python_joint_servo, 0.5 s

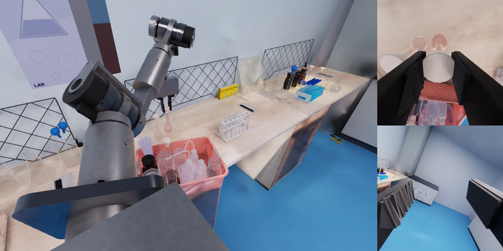R joints 122 13 22 -114 98 140 20, 219 -512 741, 99 6 12, 0 -89 46, 72. L joints -35 32 -57 56 -18 68 -28, 441 813 182, -1 -7 -100, 99 -15 0, 30. Base. Head 55 35. Camera 56 46 665, 47 67 -57, 82 -57 0
right.servo_j([2.132, 0.218, 0.380, -1.986, 1.715, 2.436, 0.350])
right.gripper.move(0.072)
left.servo_j([-0.615, 0.551, -0.988, 0.979, -0.312, 1.187, -0.482])
left.gripper.move(0.030)
base.move(0.000, 0.000, 0.000)
head.move(0.961, 0.609)

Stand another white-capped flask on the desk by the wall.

left.servo_j([-0.548, 0.540, -1.067, 0.986, -0.302, 1.143, -0.493])
head.move(0.958, 0.610)
